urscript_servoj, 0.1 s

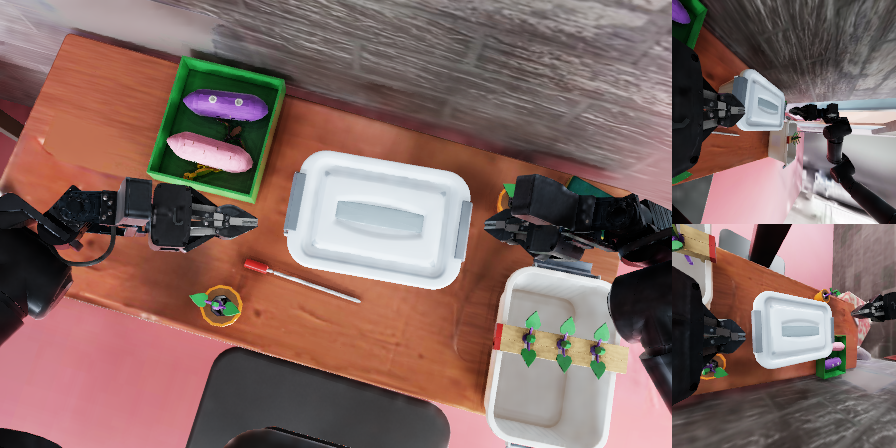R joints -23 -44 41 -102 3 27 68, 409 -146 156, -4 57 -82, 100 6 -1, 0. L joints 23 48 -7 -106 23 -7 -54, 316 186 183, 25 -91 -34, -97 -26 -2, 0. Camera 203 27 1049, 17 5 -99, 27 -96 0
servoj([-0.4009, -0.7651, 0.7131, -1.7837, 0.0449, 0.4748, 1.1952]) # right
rq_move(255) # right
servoj([0.3992, 0.8351, -0.1246, -1.8443, 0.3946, -0.1272, -0.9420]) # left
rq_move(255) # left

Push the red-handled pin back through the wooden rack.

servoj([0.3597, 0.9221, -0.1670, -1.8904, 0.3139, -0.0756, -1.0115]) # left
rq_move(228) # left
